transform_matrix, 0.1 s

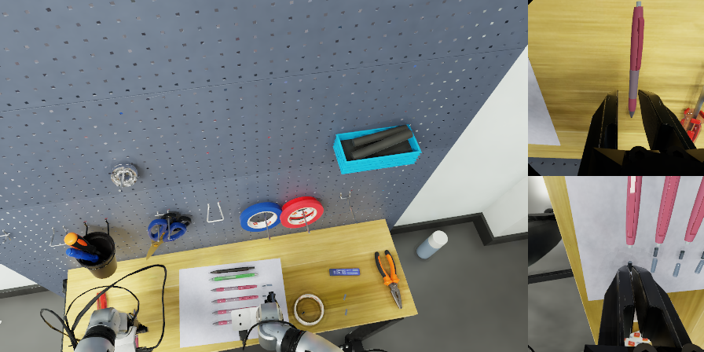R 252 -61 30, 14 2 -99, 99 7 14, 3. L 236 286 39, 6 -1 -100, -15 99 -2, 19. Camera 73 -33 1132, 49 -3 -87, -5 -100 1
right matrix: -0.069 0.987 0.142 0.252 0.998 0.067 0.015 -0.061 0.006 0.143 -0.990 0.030; gripper: 0.003
left matrix: -0.987 -0.148 0.065 0.236 -0.149 0.989 -0.012 0.286 -0.062 -0.022 -0.998 0.039; gripper: 0.019

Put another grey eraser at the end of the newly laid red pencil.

right matrix: -0.067 0.986 0.151 0.253 0.998 0.064 0.029 -0.056 0.019 0.153 -0.988 0.032; gripper: 0.000
left matrix: -0.984 -0.165 0.073 0.237 -0.165 0.986 0.009 0.295 -0.073 -0.004 -0.997 0.041; gripper: 0.020
